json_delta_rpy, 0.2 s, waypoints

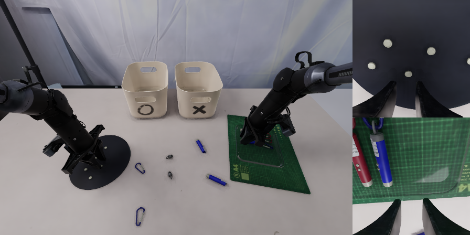R 361 -230 59, 4 25 -97, -97 25 3, 22. L 290 240 36, -6 -26 -96, 98 -22 -1, 21. Camera -9 1 493, 74 -1 -68, -1 -100 0

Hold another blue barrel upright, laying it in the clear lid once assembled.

{"right": {"position": {"x": -49.0, "y": 44.6, "z": 6.6}, "rotation": {"roll": 1.6, "pitch": 0.1, "yaw": -3.9}, "grip": 0.26}, "left": {"position": {"x": 0.5, "y": -0.1, "z": -0.1}, "rotation": {"roll": 0.1, "pitch": 0.3, "yaw": -0.2}, "grip": 0.21}}
